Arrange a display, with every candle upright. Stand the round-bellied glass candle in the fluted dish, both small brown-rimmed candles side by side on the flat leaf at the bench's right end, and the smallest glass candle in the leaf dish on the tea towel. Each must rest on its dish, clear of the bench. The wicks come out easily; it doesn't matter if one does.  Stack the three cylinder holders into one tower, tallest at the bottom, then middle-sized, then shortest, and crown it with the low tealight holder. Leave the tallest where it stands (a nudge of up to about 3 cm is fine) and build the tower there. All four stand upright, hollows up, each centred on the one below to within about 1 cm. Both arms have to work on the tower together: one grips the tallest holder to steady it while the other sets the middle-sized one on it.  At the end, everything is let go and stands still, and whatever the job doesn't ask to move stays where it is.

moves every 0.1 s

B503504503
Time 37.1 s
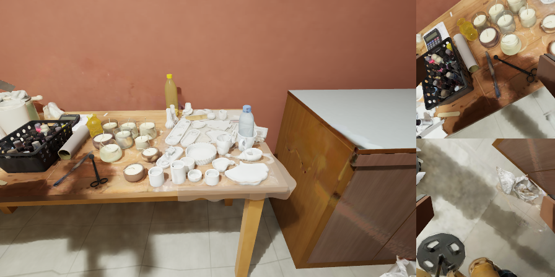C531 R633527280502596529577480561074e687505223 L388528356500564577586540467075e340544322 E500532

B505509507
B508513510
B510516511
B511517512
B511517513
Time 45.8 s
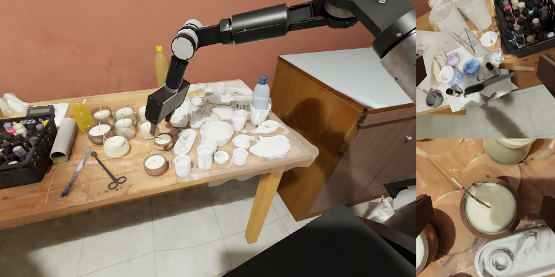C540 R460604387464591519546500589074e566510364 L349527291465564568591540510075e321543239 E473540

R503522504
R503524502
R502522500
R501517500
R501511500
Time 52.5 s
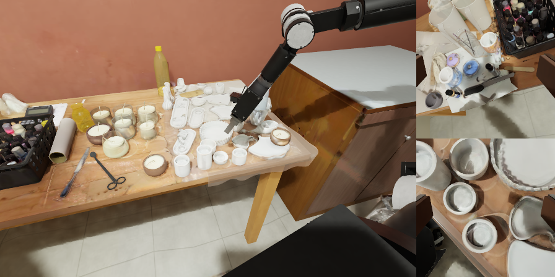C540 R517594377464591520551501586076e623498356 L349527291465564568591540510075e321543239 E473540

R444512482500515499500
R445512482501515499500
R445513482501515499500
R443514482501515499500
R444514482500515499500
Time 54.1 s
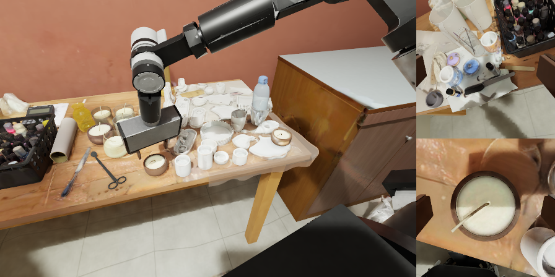C540 R459606359479591535585500553076e548498341 L349527291465564568591540510075e321543239 E473540

R499523501500510501500
R500520500500506500500
R500515500e496512510
R501512500e499513514
R500511499
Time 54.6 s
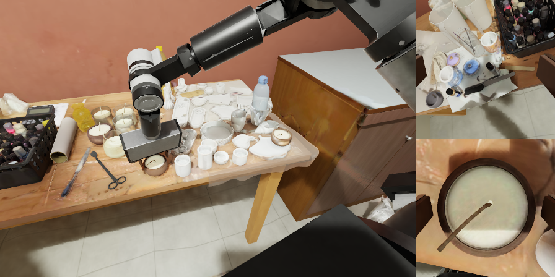C540 R459615359481591536589500547076e544503343 L349527291465564568591540510075e321543239 E473540

R500506500
hold
hold
hold
R500500500500500500460
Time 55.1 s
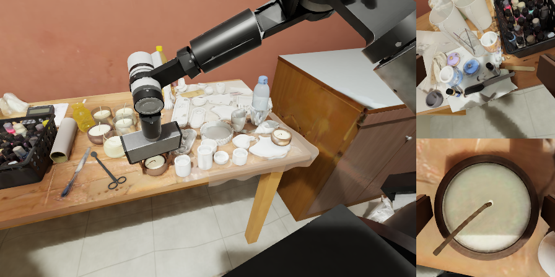C540 R459616359481591536589500546074e544503344 L349527291465564568591540510075e321543239 E473540

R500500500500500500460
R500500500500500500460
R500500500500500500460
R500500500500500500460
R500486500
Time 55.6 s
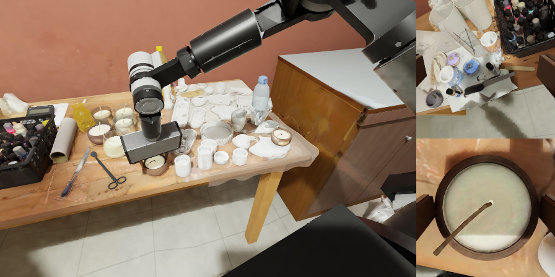C540 R459615359481591536589500546072e545503344 L349527291465564568591540510075e321543239 E473540

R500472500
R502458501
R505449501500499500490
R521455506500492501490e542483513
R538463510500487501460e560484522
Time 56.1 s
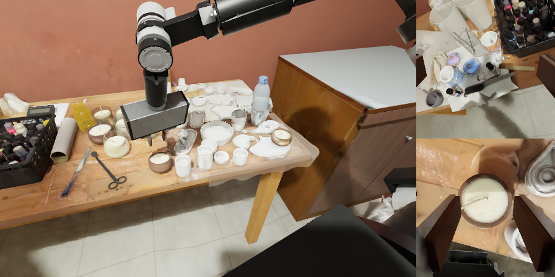C540 R466594361478591534584500554032e558495345 L349527291465564568591540510075e321543239 E473540

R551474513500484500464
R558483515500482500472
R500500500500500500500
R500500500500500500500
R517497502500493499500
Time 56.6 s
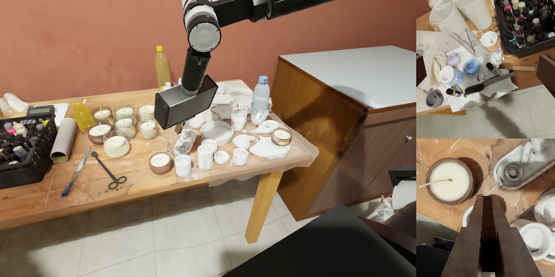C540 R480589364474592530574499567000e577492352 L349527291465564568591540510075e321543239 E473540

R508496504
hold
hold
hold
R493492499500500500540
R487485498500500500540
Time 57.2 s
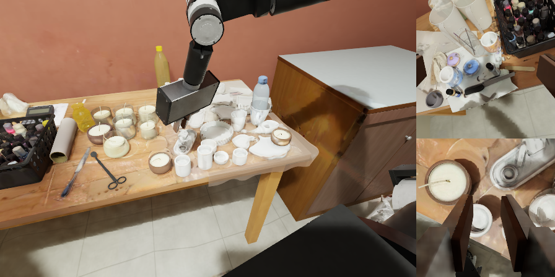C540 R480586364473592530574499567029e579492353 L348527291465564568591540510075e321543239 E473540

R479493498500493501540
R473501497500487501534
R478508497500482500521
R483511497500477500505
R486514498500476500500
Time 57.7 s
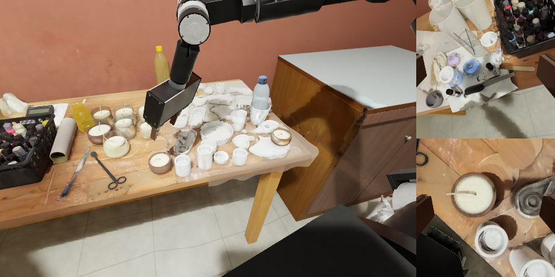C540 R468588363464591520547499588074e576500359 L348527291465564568591540510075e321543239 E473540

R488516499500477500500
R491517499499477500500
R492518498499476500500
R494519499499477500500
R495521499499478500500
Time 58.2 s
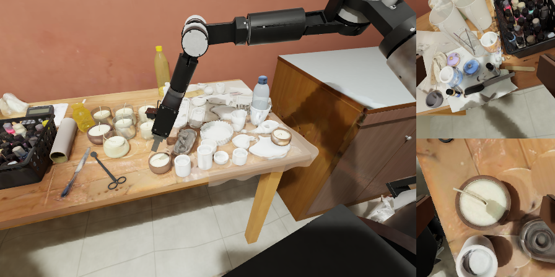C540 R463598362459591502502499600074e576516370 L348527291465564568591540510075e321543239 E473540

R497522499500487500500
R499523500
R500513500
R500503499
hold
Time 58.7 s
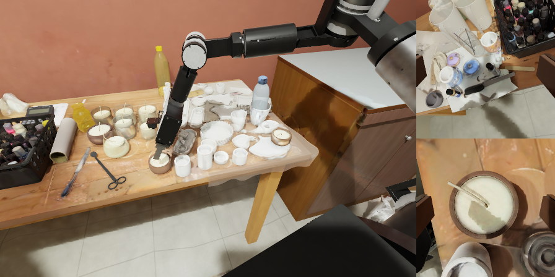C540 R463605362459591499495500600074e575522374 L348527291465564568591540510075e321543239 E473540

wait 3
R499512499
R498524498
R500522498
R501516499
R501513500
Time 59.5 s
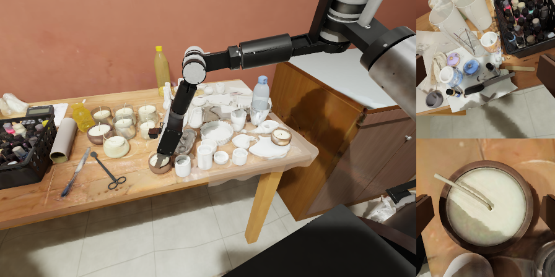C540 R462614361459591499495499600074e574526375 L348527291465564568591540510075e321543239 E473540

R500511500
R500506500
hold
hold
hold
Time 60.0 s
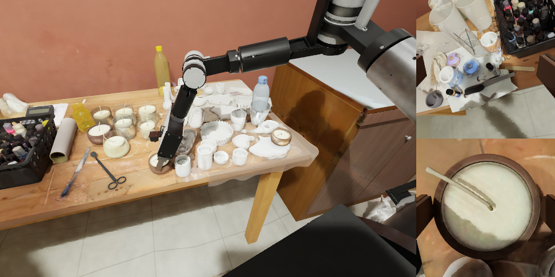C540 R462616361459591499495500600074e573527375 L348527291465564568591540510075e321543239 E473540

R500500500499500500460
R500500500499500500460
R500500500500500500460
R500500500500500500460
R500499500500500500460
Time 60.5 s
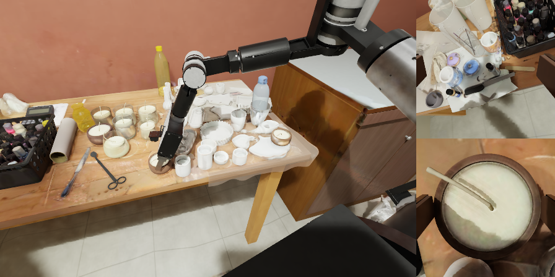C540 R462616361459591498496500600072e573526375 L348527291465564568591540510075e321543239 E473540

R500487500
R500475500
R499458501
R499447501
R507444503
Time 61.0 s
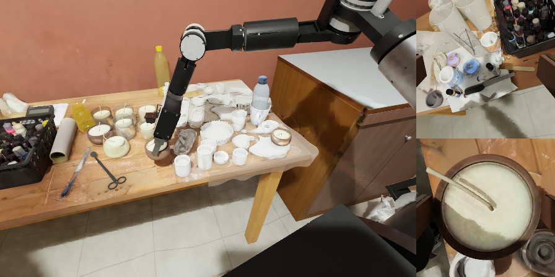C540 R463597361460592498496501600072e577519372 L348527291465564568591540510075e321543239 E473540

R515444504
R530455508
R543468511
R552482513
R556493515
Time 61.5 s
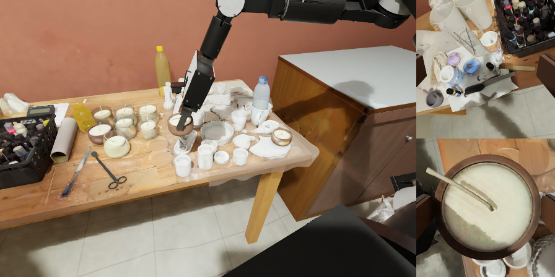C540 R485580366460591498495500600072e599512371 L348527291465564568591540510075e321543239 E473540

R558501515
R557507513
R556513513
R556516514
R554519513
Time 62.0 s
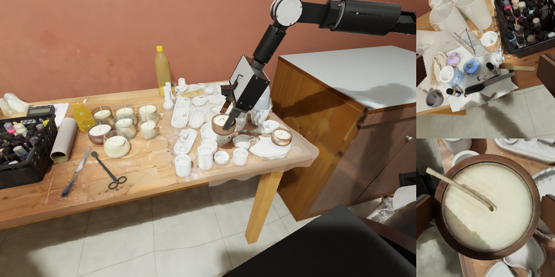C540 R516586373460591498495500600073e630519369 L348527291465564568591540510075e321543239 E473540

R554522512
R552525512
R551527512
R547529511
R542530509
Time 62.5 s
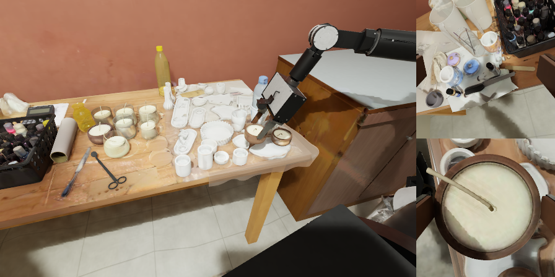C540 R543601380459591498495500600073e654531362 L348527291465564568591540510075e321543239 E473540

R531524506
R521517504
R510509502
R502502501
hold
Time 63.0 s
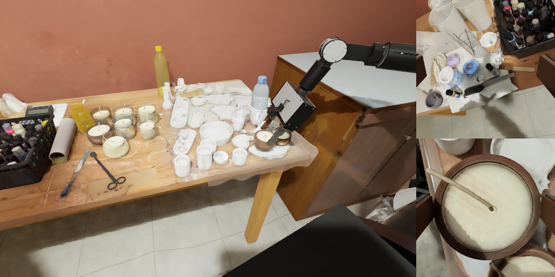C540 R551608381459591498496500600073e661536359 L348527291465564568591540510075e321543239 E473540

hold
R499506499
R499512498
R500512498
R501510500
R501505500
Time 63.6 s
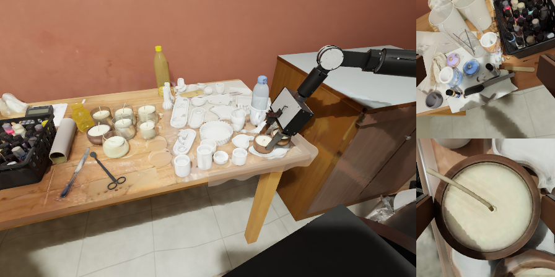C540 R550613381459591498496500600073e661537359 L348527291465564568591540510075e321543239 E473540

hold
hold
hold
R500500500500500500514
hold
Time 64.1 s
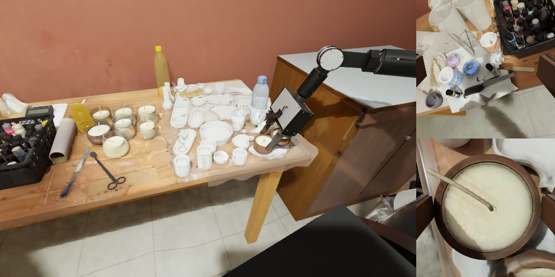C540 R550613381459591498496500600075e661537359 L348527291465564568591540510075e321543239 E473540

R499487500
R499475500
R490463503500501501500
R482456505500503500500
R466463508501507500500
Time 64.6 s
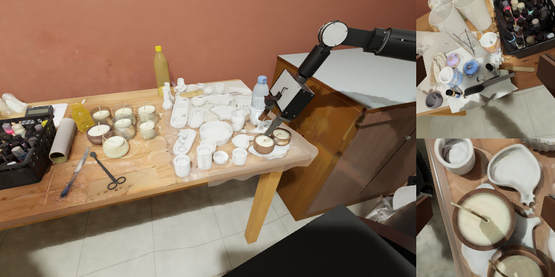C540 R544596382459591499500501600076e655530361 L348527291465564568591540510075e321543239 E473540

R452472510501510500500
R447482510500512500500
R443491510500513500500
R442497511500513500500
R443501511500512499500
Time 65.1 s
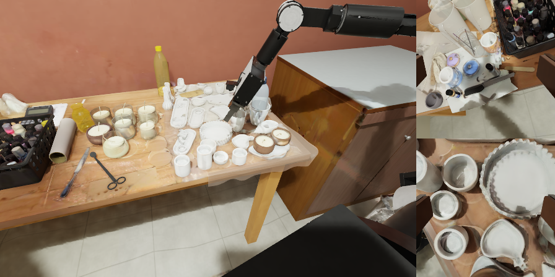C540 R514589389460591510525501597076e627518369 L348527291465564568591540510075e321543239 E473540

R443505511500512499500
R443506511500513500500
R443508511500513500500e436489502
R443509510500513499500
R444510510501513499500
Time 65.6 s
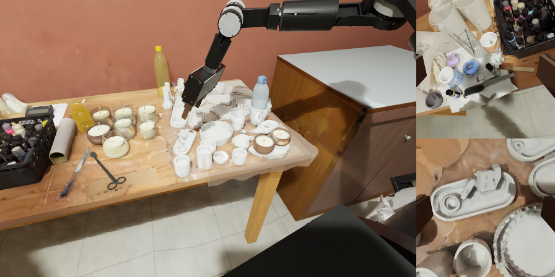C540 R483593396464591520549501587076e592513371 L348527291465564568591540510075e321543239 E473540

R443511510501513500500
R444511510500512500500
R443511510500512500500
R445509510500509500500
R448507509500506500500
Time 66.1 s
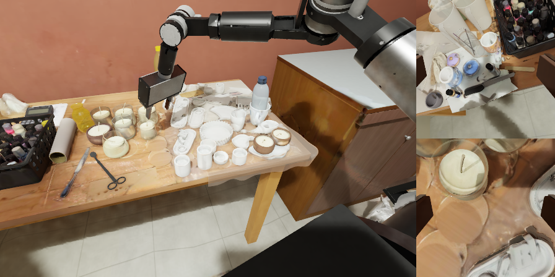C540 R453598402469591527567500574076e560519366 L348527291465564568591540510075e321543239 E473540

R462505505
R473503503
R486501502
R496501499
hold
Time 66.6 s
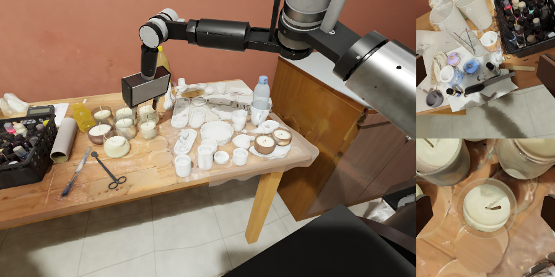C540 R443599403469591528568500574076e547525363 L348527291465564568591540510075e321543239 E473540

hold
R500510499
R501521499499499499500
R502522500
R501521500
R500518499
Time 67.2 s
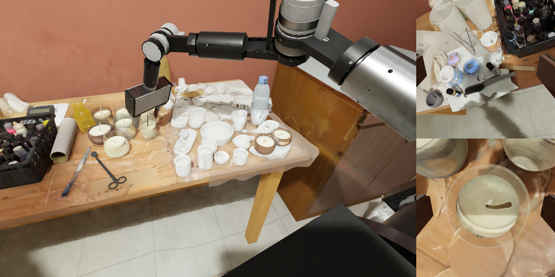C540 R443609403470592527567500574076e547529364 L348527291465564568591540510075e321543239 E473540

R500515500
R501514500
R501513500
R500507500
hold
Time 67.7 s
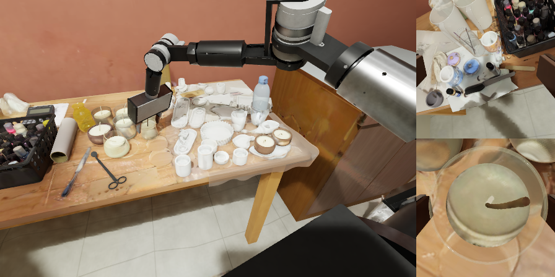C540 R444615403470592527567500574076e547532365 L348527291465564568591540510075e321543239 E473540

hold
hold
R500500500500501500460
R500500500500500500460
R500500500500500500460
